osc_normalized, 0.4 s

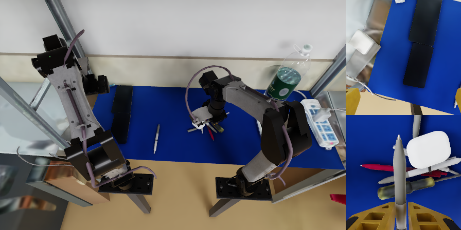R 260 -108 99, 11 -1 -99, 89 44 9, 10. L 241 352 279, 39 10 -91, 25 -97 0, 94. Camera -198 32 828, 54 3 -84, 5 -100 -1

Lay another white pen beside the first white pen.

[-0.045, 0.254, 0.030, 0.013, 0.024, -0.452, 0.90, 0.000, 0.000, 0.000, 0.000, 0.000, 0.000, -1.00]
